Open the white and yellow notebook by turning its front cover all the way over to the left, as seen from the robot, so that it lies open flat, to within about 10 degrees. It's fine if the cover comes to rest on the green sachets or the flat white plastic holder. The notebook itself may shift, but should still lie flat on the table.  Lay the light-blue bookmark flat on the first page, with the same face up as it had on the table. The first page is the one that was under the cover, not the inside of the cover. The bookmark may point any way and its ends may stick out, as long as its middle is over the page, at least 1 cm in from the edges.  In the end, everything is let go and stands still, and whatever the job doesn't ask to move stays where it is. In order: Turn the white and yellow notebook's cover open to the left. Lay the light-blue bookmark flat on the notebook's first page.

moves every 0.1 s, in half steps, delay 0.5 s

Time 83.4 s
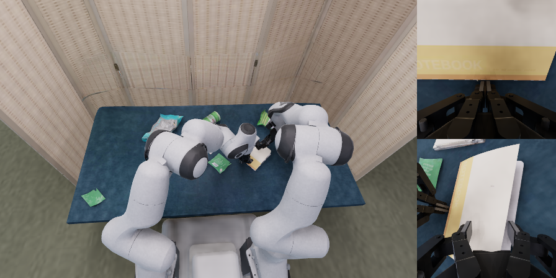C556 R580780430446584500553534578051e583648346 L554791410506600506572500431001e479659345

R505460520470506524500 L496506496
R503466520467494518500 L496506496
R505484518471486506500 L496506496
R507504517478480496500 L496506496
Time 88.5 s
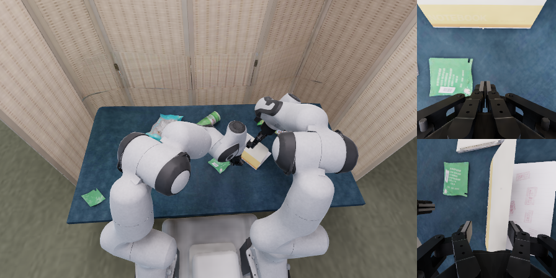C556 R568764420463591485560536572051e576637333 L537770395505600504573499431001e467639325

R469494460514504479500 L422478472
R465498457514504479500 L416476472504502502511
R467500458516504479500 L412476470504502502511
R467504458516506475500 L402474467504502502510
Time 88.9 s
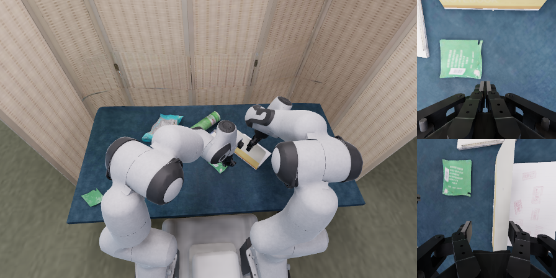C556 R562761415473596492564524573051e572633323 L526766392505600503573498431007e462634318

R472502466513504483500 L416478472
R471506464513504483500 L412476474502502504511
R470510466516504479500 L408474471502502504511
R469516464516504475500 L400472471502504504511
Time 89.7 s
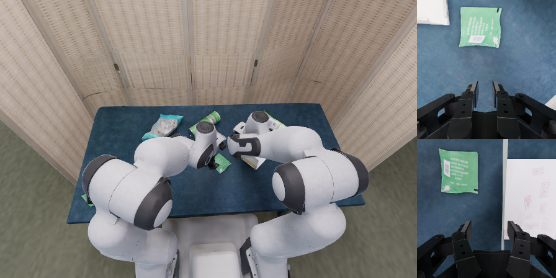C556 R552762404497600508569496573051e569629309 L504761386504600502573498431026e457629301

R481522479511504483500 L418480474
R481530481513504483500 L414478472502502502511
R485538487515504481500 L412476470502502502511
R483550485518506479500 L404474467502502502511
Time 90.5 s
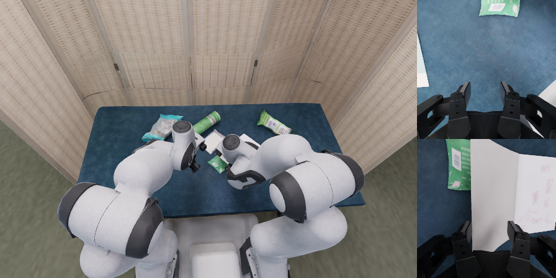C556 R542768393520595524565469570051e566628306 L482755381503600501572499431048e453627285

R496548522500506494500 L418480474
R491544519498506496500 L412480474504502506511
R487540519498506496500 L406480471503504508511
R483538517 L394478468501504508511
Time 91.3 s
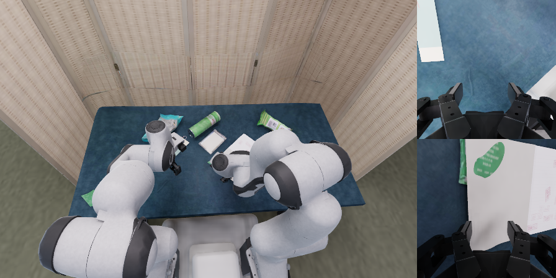C556 R539780386527591531562459566051e564631315 L461748376505600500573497432069e450629271

R481510509 L412484472501504508500
R483500507500504496500 L410482469501502508500
R486490505500506496500 L408482469501504510500
R486484503500506496500 L404482467501504510500
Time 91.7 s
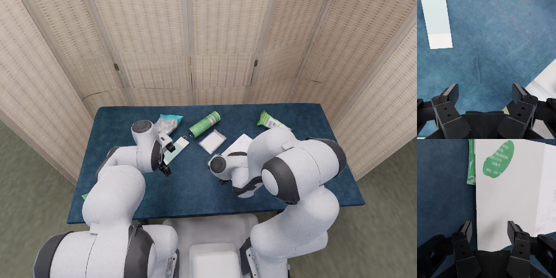C556 R537783384527591530563459567051e563632319 L450745373505600500573497431080e450630266

R487458509500508496500 L408480469501504510500
R489434515500510496500 L414480470501502508500
R474424532500522500500 L437486477501502508500
R459422543502534504500 L457490483499504508500
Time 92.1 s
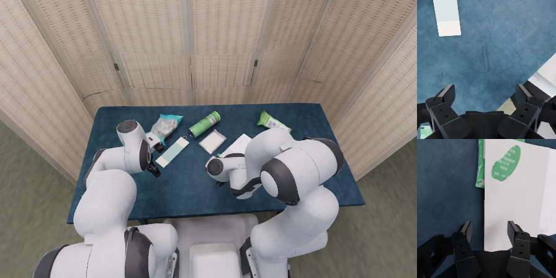C556 R534783383527591531562459567051e562631318 L437742370504600499573497431085e451631262

R461440539502530504500 L473494488499504508500
R447464546500532506500 L479496490499504508500
R436484552495538508500 L478496492499504508500
R443496546493536508500 L478496492499504508500
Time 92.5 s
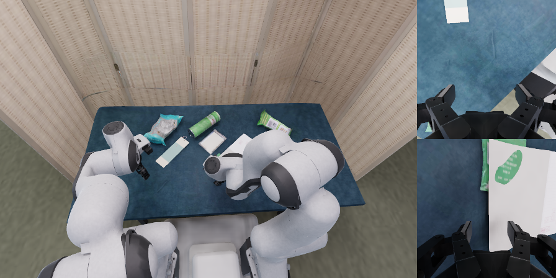C556 R531779382527592529565461565051e562631315 L428740367504600500573497431085e452632260

R430508551491540509506 L482496493499502508500
R418518552489544513506 L486496495
R429524545489540511506 L492496495
R422524549489542511505
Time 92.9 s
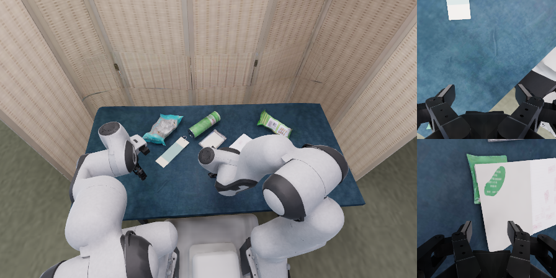C556 R525770387527592528574461554051e561629310 L426740367504600500573497431085e452632259

R418524552489546511505
R431522543489540509505
R422520549489542511500 L504504500
R418520552489546513500 L502504500
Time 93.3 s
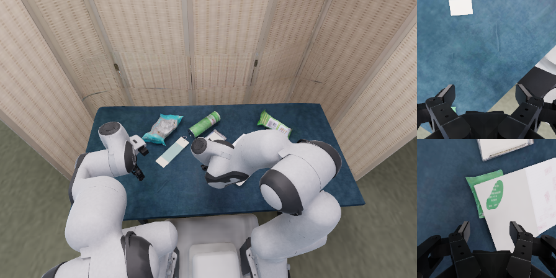C556 R516767394526593524585466539057e559631315 L423739366500600500572500431085e452633259

R431520545489540511500 L502504498
R424520549489542511508 L500504498
R420522550489546513508
R431522543489540511508
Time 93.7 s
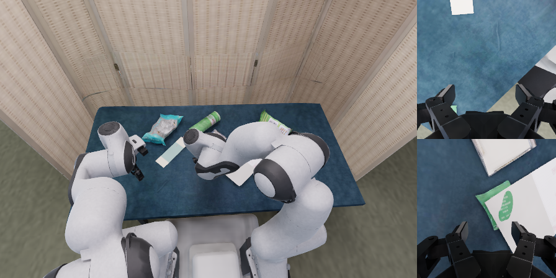C556 R508768399525595520592471526062e557634323 L423739366500600500572500430085e453633258

R426522549489542511505
R422524553487544511500
R435522545487538509500
R428524551489542511500
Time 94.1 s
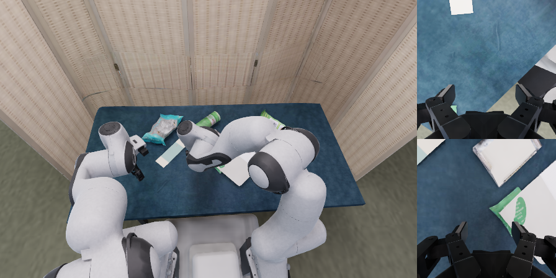C556 R498768405521597515597477509066e554638330 L423739366500600500572500430085e453633258

R424526555489546513500
R436524548489540511500
R430524551489540511508
R424524555489544511508
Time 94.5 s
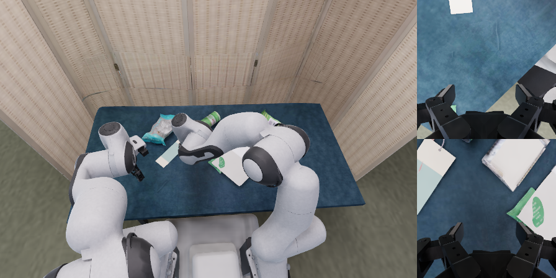C556 R487768411517598511598484490074e551643337 L423739365500600499572500430085e453633258

R437524546489538509508
R430530551489540509500
R424536553489544511500
R437536546489538509500
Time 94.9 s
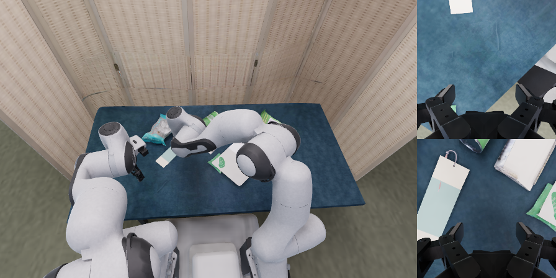C556 R478768417511599508596491473075e548648342 L423739365500600499572500430085e453633258

R441554544489538511500
R449568538489536509500
R457572535489532509500
R468576530489524507500
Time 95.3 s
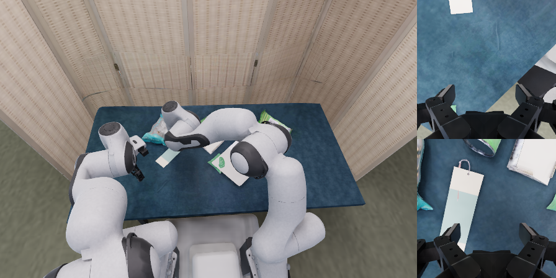C556 R468768423506600505589497455083e544654347 L423739365500600499572500430085e453633258

R474572524492514505500
R483566519494510504500
R487558515494508502500
R489548513494506502500
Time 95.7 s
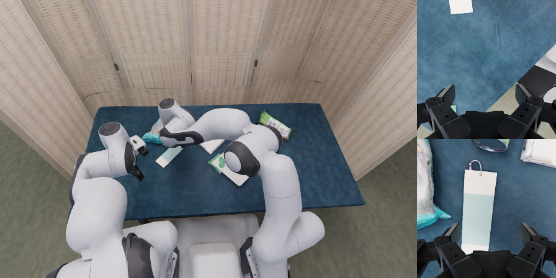C556 R462771427502600504582500443083e541660350 L423739365500600499572500430085e453633258

R491542511496506500500
R491542513496506500500
R493542512496506500500
R495544512496506500500
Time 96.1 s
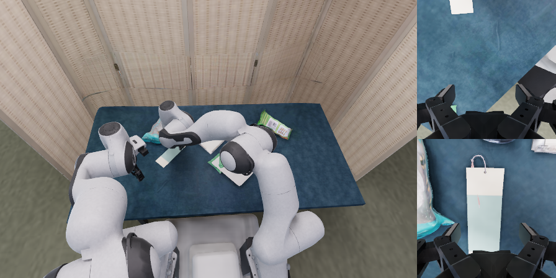C556 R459780429500600502579501439083e538666354 L423739366500600500572500431085e453633258

R495542514496506502500
R497538514496504502500
R497532514496504500500
R497528512496504500500
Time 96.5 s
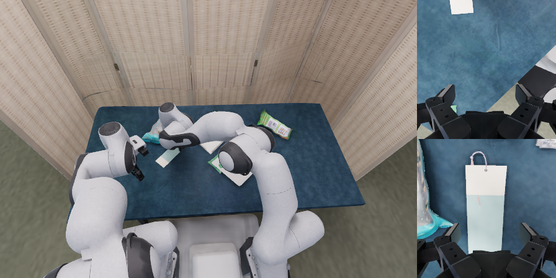C556 R458782429500600501579501438083e537668354 L423739366500600500572500431085e453633258

R497526512496504500500
R497526512496504500500
R497524510496504500500
R495518508
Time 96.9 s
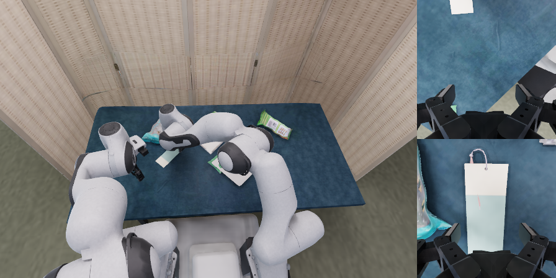C556 R458784429500600501579501438083e537669355 L423739366500600500572500431085e453633258

R496508504
hold
R502492498
R504490498
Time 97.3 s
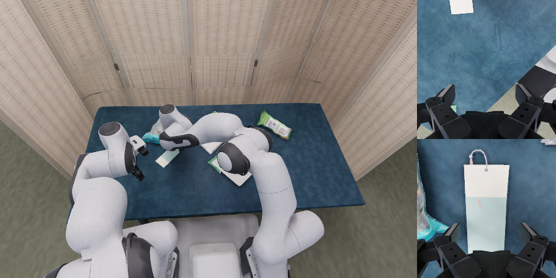C556 R458786429500600501578500437083e536671355 L423739366500600500572500431085e453633258

R506492496
R506494496
R506496494
R506496496
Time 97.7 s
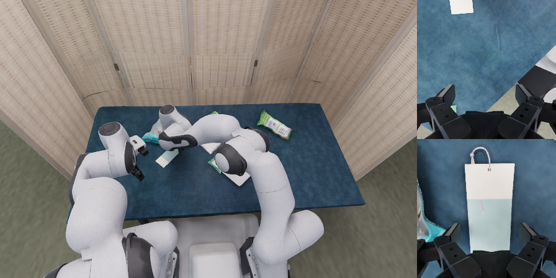C556 R457789430500600500577500436083e534674356 L423739366500600500572500431085e453633258

R504496496
R504496496
R504496496
R504496496
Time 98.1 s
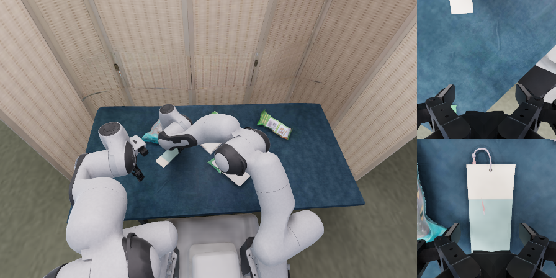C556 R457788431500600500577500437083e534674356 L423739366500600500572500431085e453633258

R504498494
R504500494
R504502496
hold
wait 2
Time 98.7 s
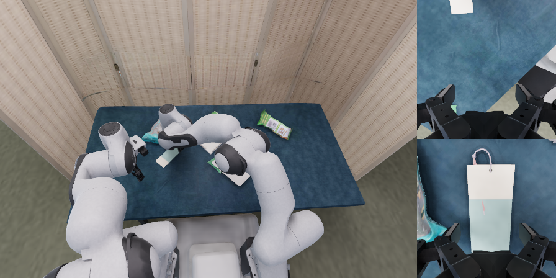C556 R457788431500600500577500437083e535673356 L423739366500600500572500431085e453633258

hold
hold
hold
hold
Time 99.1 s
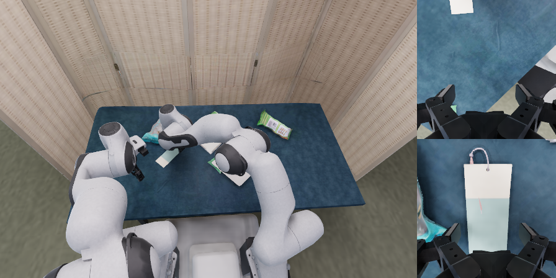C556 R458788430501600499578499437083e535673356 L423739366500600500572500431085e453633258

R496508502
R496516502
R496516502
R496522504
R494526506
R494528506
R492530505
R492532505
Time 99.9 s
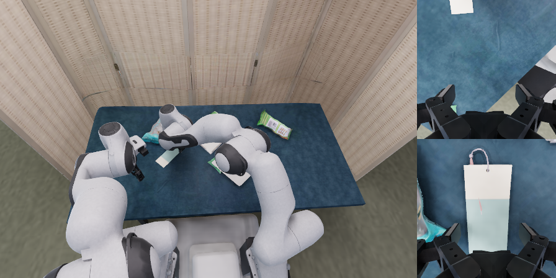C556 R458788430501600500578499437083e535673356 L423739366500600500572500431085e453633258

R491532507
R491530507
R491524509
R489520509
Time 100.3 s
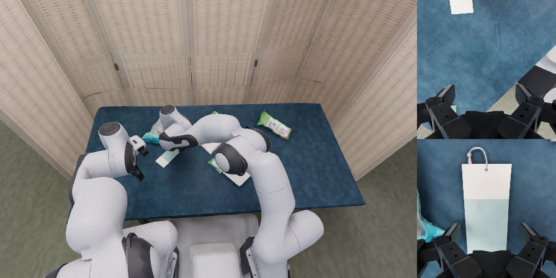C556 R458789430501600499578499437083e535673356 L423739366500600500572500431085e453633258

R489516509
R489516509
R489516509
R489514509
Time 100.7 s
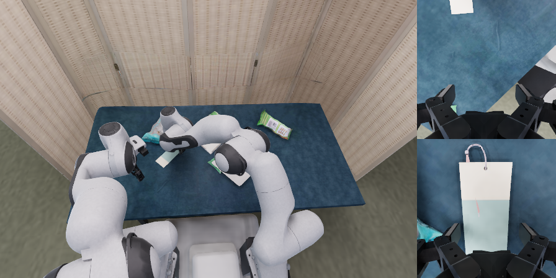C556 R458791429500600499577499437083e535674357 L423739366500600500572500431085e453633258

R489512509
R491506509
R495502508
R500498506
R502496502
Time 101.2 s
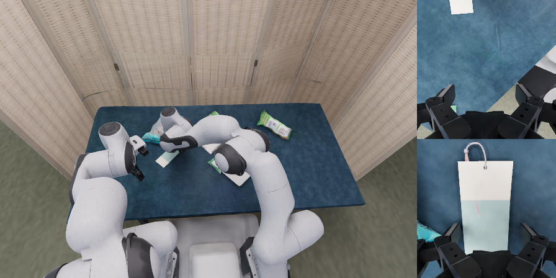C556 R458793429500600499577499437083e534675357 L423739366500600500572500431085e453633258

R504496500
R506498498
R506498496
R506498496
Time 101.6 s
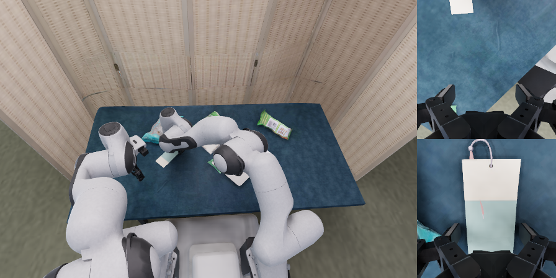C556 R456794430500600500577500437083e533677357 L423739366500600500572500431085e453633258

R506498496
R504498496
R504498498
R502498498
R502498498
R502496498
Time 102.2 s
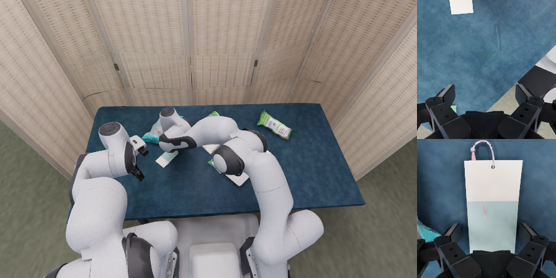C556 R456794431500600500577500437083e533677357 L423739366500600500572500431085e453633258

R502496498
R502496498
R502498498
R502496498
